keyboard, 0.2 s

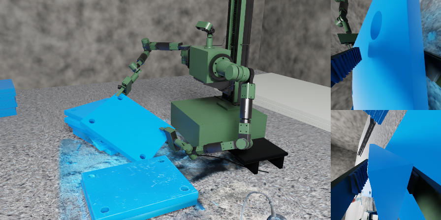R -346 637 2028, -49 49 -72, -15 77 63, 51. L -15 845 1825, -53 8 84, 26 96 8, 86. Camera 965, 0 34 94, 100 0 0

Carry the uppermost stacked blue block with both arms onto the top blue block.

R> a2 r1 x39 L> a1 f1 w3
